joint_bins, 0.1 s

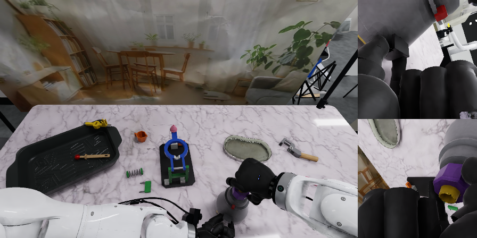R joints -34 -4 -7 -129 -64 3 4, 337 -207 149, 3 -2 -100, -81 -58 -1, 40, tips -24 -122 189, -8 -178 199, -24 -135 99, -2 -129 88, 10 -129 84. L joints 44 -71 20 -83 157 14 8, 277 -166 28, 74 -45 -50, -52 -86 0, 15, tips -8 143 195, 2 160 183, -23 135 90, -9 132 79, 7 126 76. Camera 96 -11 705, 68 0 -73, 0 -100 1

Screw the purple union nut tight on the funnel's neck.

126 125 127 123 129 145 142 66 128 128 128 128 128 128 128 128 128 128 128 128 128 128 128 128 128 128 128 128 128 128 2 129 128 128 128 128 128 128 128 128 128 128 128 128 128 128
